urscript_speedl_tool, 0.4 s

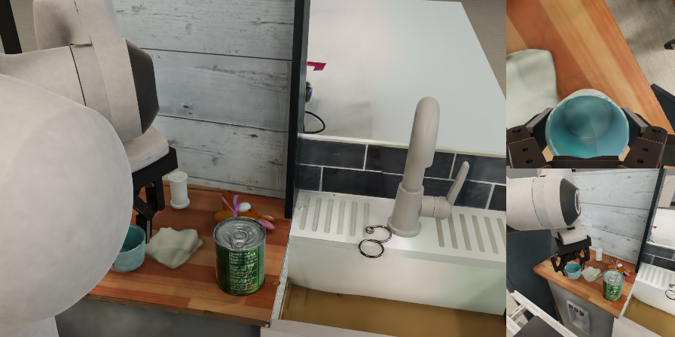R -170 469 543, 4 100 -1, -66 2 -75, 53. Camera 639, 0 54 84, 100 0 0

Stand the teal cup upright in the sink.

speedl(in_tool([0.002, 0.000, 0.001, 0.00, 0.00, 0.00]), a=5)
rq_move(215)
